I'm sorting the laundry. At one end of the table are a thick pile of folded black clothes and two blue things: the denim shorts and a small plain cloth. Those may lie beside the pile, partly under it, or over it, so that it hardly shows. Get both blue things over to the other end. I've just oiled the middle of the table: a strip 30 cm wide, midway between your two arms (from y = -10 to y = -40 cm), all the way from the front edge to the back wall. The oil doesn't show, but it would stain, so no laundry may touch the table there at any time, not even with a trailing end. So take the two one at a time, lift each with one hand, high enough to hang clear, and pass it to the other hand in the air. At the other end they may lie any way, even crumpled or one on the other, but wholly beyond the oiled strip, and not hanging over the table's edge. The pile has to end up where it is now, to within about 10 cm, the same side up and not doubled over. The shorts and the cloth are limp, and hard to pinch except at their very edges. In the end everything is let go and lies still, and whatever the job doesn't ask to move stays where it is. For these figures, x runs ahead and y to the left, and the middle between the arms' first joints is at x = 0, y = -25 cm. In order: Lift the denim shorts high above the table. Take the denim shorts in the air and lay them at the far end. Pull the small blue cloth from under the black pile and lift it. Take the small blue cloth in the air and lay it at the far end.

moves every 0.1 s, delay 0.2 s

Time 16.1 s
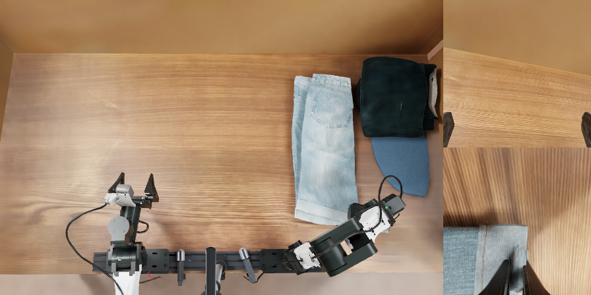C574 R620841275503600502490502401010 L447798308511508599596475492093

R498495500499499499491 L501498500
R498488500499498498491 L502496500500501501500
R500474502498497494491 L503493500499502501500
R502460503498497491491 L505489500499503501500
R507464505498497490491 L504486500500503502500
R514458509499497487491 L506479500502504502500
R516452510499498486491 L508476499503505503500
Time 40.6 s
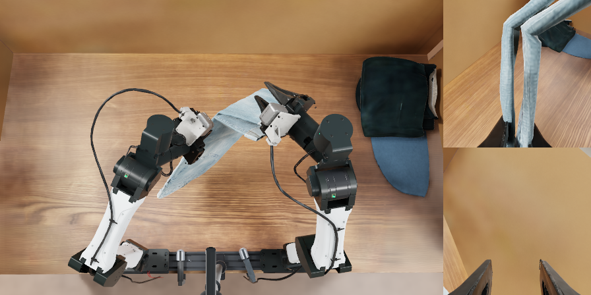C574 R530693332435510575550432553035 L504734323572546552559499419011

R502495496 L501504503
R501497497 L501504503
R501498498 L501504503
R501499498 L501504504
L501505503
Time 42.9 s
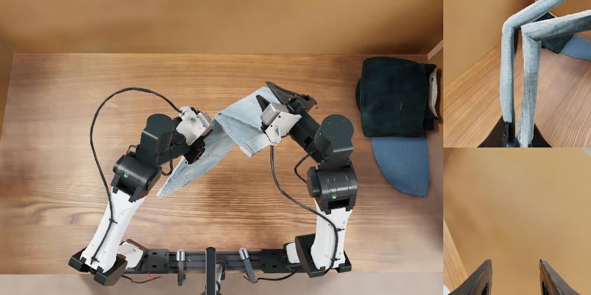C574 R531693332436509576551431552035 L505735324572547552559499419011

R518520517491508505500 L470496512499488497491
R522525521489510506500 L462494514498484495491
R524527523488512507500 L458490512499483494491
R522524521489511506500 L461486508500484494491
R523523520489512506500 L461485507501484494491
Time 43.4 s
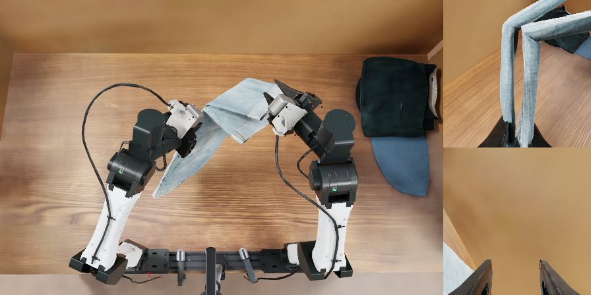C574 R538702338443516580560441554035 L494737331564548560570496429011

R525523519490513506500 L460485509500483493491
R525524519490512506500 L459486510500483493491
R526525518490513506500 L458487510500482493491
R527524517490513507500 L458486510501482493491
R526523516491513506500 L460485509501483493491
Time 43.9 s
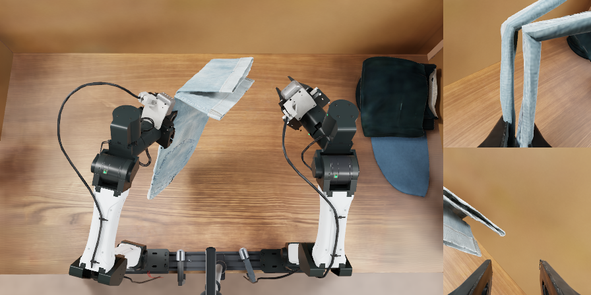C574 R547714345453526585572456553035 L479735338552547571583490446011

R528523515491513506500 L459486509501483492491
R529524515491514507500 L458487509501483491491
R528523515491513506500 L461487509501484491491
R528525514490513507500 L461492508501484491491
R530527515490514507500 L460495509501483490491
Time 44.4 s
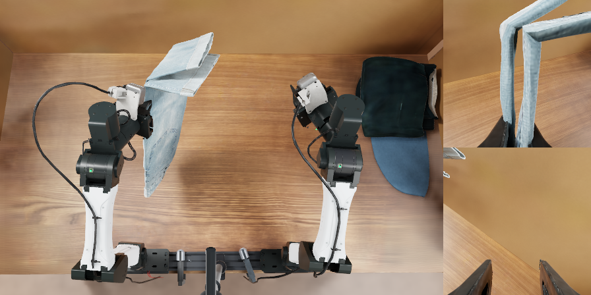C574 R559724350466534588585471544035 L460734344537545582593483468011

R529532516489513507500 L462498509500484490491
R530533516489514507500 L461504508498484489491
R531535516489514507500 L460506509499484488491
R530532514489513507500 L462507509499485488491
R531533514489514507500 L462510509498485488491
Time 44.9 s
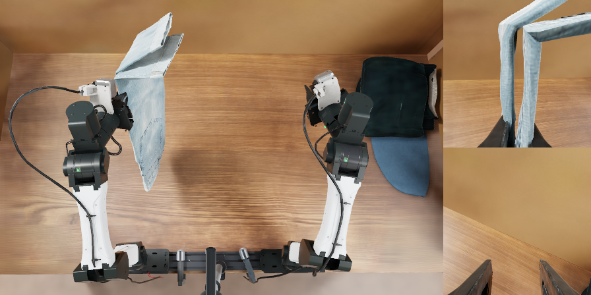C574 R569734353476542588593483533035 L446733349524541588596475486011

R532534513489514507500 L461510510498485487491
R530534511489514507500 L463510511499485488491
R532535510489514507500 L462512511498485487491
R533536508489515507500 L461513511499485486491
R531535507489514507500 L461512510499485487491
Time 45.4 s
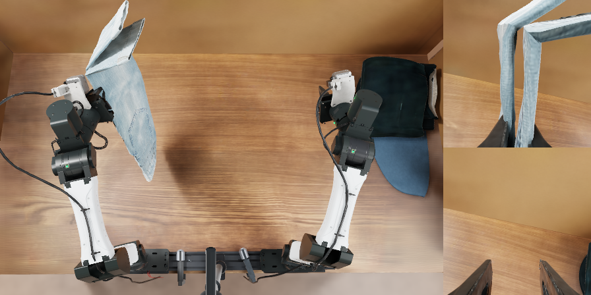C574 R582744355488551585599496516035 L429737354510540591592462506011

R531536506489514507500 L461516508499485487491
R532536504489515508500 L462520507499486486491
R531535503490514507500 L463520507500487486491
R531535502490514507500 L464525506500488485491
R530535501490514507500 L466528505501489485491
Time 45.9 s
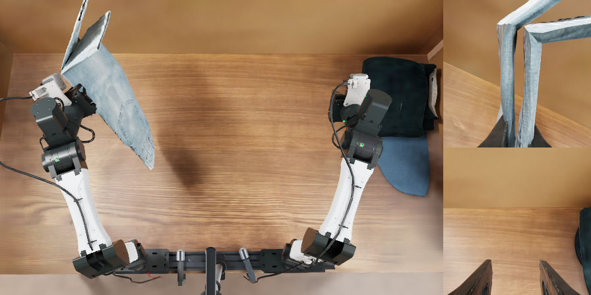C574 R593754356497559581600506499035 L414742357499539592585452521011

R531535501490514507500 L467529504501490484491
R531535500489515507500 L469532504501491483491
R530535499489515507500 L470533504501492483491
R530534498490514507500 L472534503502493483491
R523525499493511505500 L481525502501496486491
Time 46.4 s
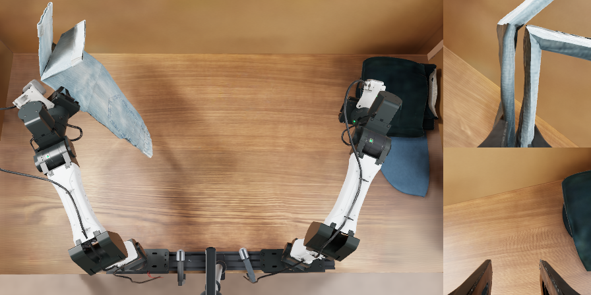C574 R606765354506568573596516478035 L398755360491538592572439533011

R522526497493511505500 L481525501502496486491
R523528496492511505500 L480524502503495486491
R527533494491513506500 L474529502503494484491
R522529496492510505500 L480527501501495485491
R522529495492511505500 L480529501501495485491
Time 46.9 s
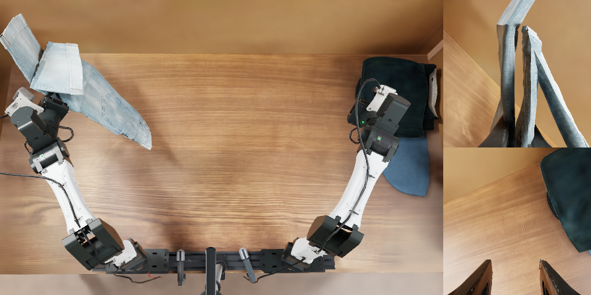C574 R615772352511573568591520463035 L388765361488538592561430537011

R523529494492512506500 L480530502502495485491
R527532492491514506500 L476533502503495484491
R521527494492510505500 L483528500501496487491
R521527493492511505500 L484530499501496487491
R523527492492512505500 L483532499502496487491
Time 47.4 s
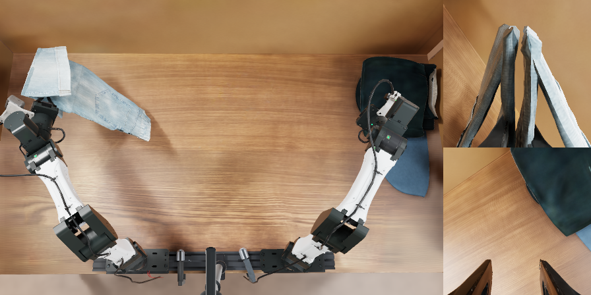C574 R622779349515578561583524450035 L379775362486538592549422539011

R528529490492514505500 L478538499502495486491
R530530488491515506500 L479546497500495485491
R529529486491516506500 L481549497500496485491
R529527487492515505500 L484547497500496486491
R529523488493515504500 L486546496500497487491
